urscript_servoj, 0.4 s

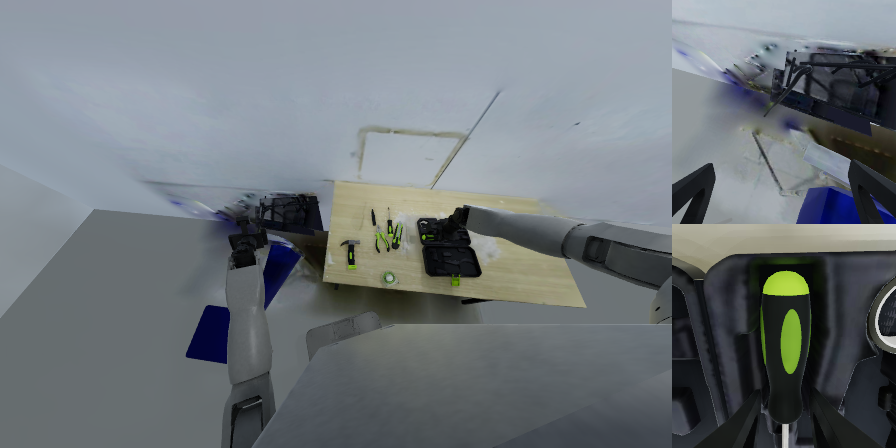R joints -30 -67 76 70 -8 -14 41, 413 -569 40, 1 2 -100, 95 -31 1, 33. L joints -6 8 1 -97 -1 41 -1, 592 301 187, 77 11 -63, 1 -99 -16, 89. Torso joints -104. Base. Head -15 62. Camera 172 41 911, 45 -12 -88, -26 -97 0
servoj([-0.5283, -1.1719, 1.3180, 1.2221, -0.1434, -0.2402, 0.7177]) # right
rq_move(162) # right
servoj([-0.1030, 0.1412, 0.0175, -1.6895, -0.0145, 0.7124, -0.0130]) # left
rq_move(3) # left
set_torso([-0.104])
set_base([0.000, 0.000, 0.0000])
set_head([-0.2642, 1.0778])

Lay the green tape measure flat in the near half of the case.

servoj([-0.5283, -1.1736, 1.3190, 1.2332, -0.1394, -0.2492, 0.7203]) # right
rq_move(156) # right
set_base([0.000, 0.000, 0.0001])
